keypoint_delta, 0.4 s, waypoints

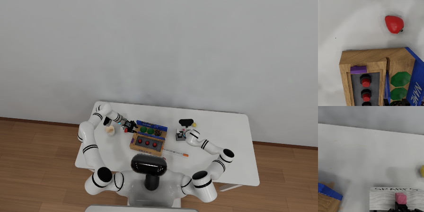R 208 1286 534, -2 89 46, 100 0 4, 0. L -163 1223 526, 51 86 -2, 25 -12 96, 27. Camera 1396, 1 86 51, 100 -1 0

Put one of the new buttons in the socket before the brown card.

R494493498502506488502506487 L500500499501500506499501497
